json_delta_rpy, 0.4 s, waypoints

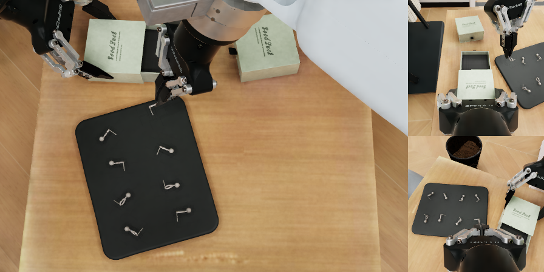R 535 96 520, -17 38 -91, 91 42 1, 5. L 614 172 491, -1 -57 -82, -100 2 0, 78. Camera 303 2 1160, 28 6 -96, 6 -100 -4

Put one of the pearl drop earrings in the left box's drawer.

{"right": {"position": {"x": 19.0, "y": 2.5, "z": 12.3}, "rotation": {"roll": 2.4, "pitch": 1.2, "yaw": -7.7}, "grip": 0.00}, "left": {"position": {"x": -0.1, "y": 0.0, "z": -0.1}, "grip": 0.69}}
